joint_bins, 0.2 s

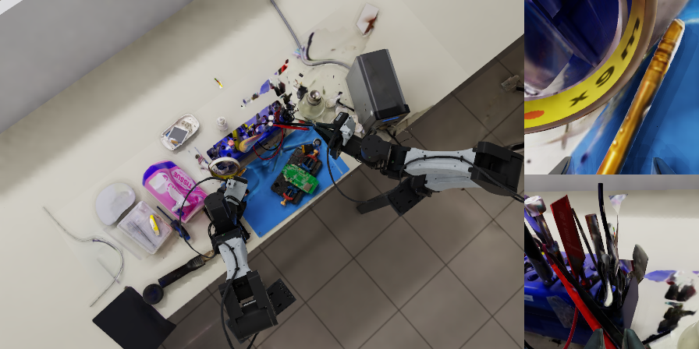R joints 36 68 18 37 16 11, 314 -139 159, 92 33 -22, 31 -94 -12, 10. L joints -16 94 34 12 14 36, 348 167 24, 56 -41 -72, -76 -60 -25, 35. Camera 141 195 1373, 13 -10 -99, -61 -79 0

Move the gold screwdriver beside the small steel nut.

113 145 133 150 88 115 2 128 128 128 128 128 128 93
